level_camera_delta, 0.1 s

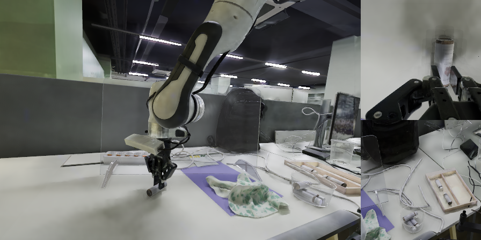R -57 278 488, 1 100 1, -80 0 61, 21. Camera 308, 1 11 99, 100 -6 0

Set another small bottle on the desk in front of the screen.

R498502500500500500479
